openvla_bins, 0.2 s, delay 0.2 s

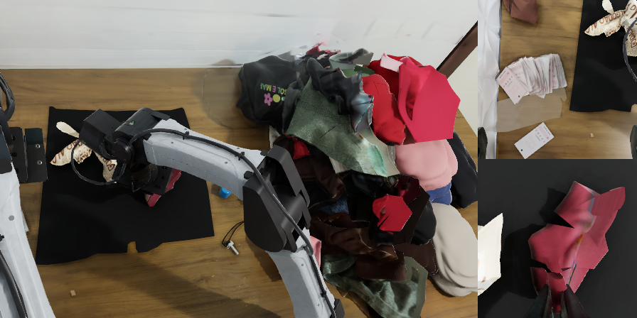R -186 48 939, -5 28 96, 96 28 -3, 9. L -330 7 594, -37 9 92, 92 -10 38, 98. Camera 872, 27 -56 -78

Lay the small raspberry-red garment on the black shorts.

128 128 128 128 128 128 0 128 128 128 128 128 128 255
